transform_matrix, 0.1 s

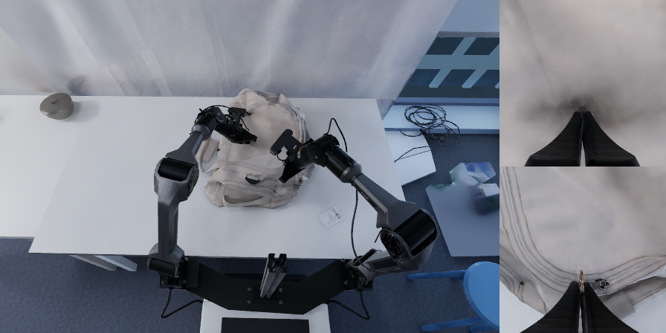R 299 -69 200, 33 26 -91, 80 -59 12, 1. L 457 67 103, 18 -52 -84, -48 -79 38, 0. Camera -148 43 945, 51 1 -86, 1 -100 -1
right matrix: 0.505 0.796 0.333 0.299 0.762 -0.593 0.262 -0.069 0.406 0.121 -0.906 0.200; gripper: 0.001
left matrix: 0.858 -0.482 0.177 0.457 -0.336 -0.788 -0.516 0.067 0.388 0.384 -0.838 0.103; gripper: 0.000

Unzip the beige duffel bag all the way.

right matrix: 0.513 0.770 0.380 0.286 0.704 -0.630 0.327 -0.034 0.491 0.100 -0.865 0.200; gripper: 0.000
left matrix: 0.869 -0.474 0.142 0.451 -0.349 -0.790 -0.503 0.068 0.351 0.388 -0.852 0.089
